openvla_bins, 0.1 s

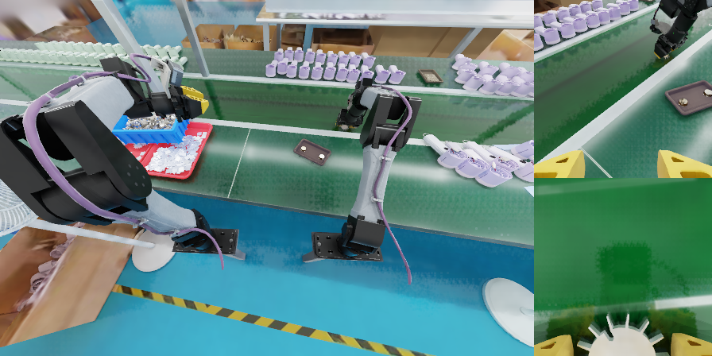R 403 -275 810, 14 11 98, 97 20 -16, 46. L -197 -238 477, 82 -34 46, 54 73 -43, 33. Camera 573, -3 -50 -86

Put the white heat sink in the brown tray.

127 126 123 129 128 127 77 128 128 128 128 128 128 92
